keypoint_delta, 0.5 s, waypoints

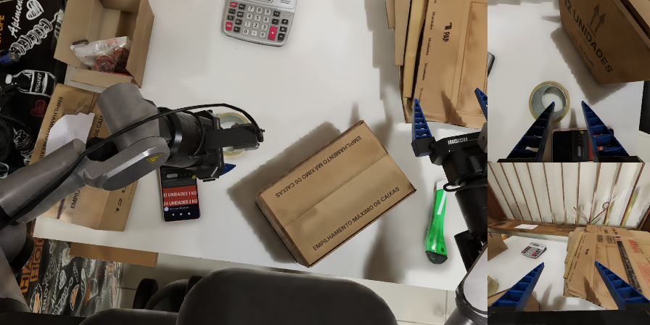R 340 778 227, -17 28 94, 98 1 18, 101. L -30 915 167, 48 87 6, 12 1 -99, 50. Camera 1000, 0 99 16, 100 0 0

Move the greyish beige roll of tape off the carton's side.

L510541499495499538504500459
